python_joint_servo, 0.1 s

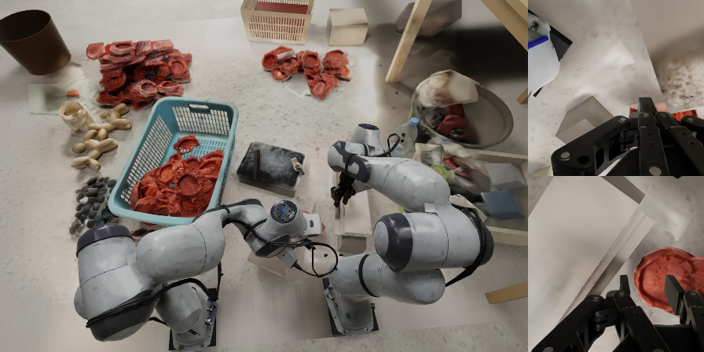R joints 7 -18 -13 -150 4 111 -30, 307 -313 198, -35 15 -93, -33 91 27, 40. L joints -52 -18 -19 -153 -11 150 -12, 162 -129 222, 9 -24 -97, 78 62 -8, 0. Camera -189 11 1248, 53 -2 -85, -8 -100 -3
right.servo_j([0.118, -0.311, -0.235, -2.622, 0.062, 1.945, -0.529])
right.gripper.move(0.040)
left.servo_j([-0.904, -0.319, -0.326, -2.673, -0.185, 2.620, -0.210])
left.gripper.move(0.000)

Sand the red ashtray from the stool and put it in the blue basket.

right.servo_j([0.185, -0.439, -0.374, -2.762, 0.160, 2.038, -1.067])
right.gripper.move(0.046)
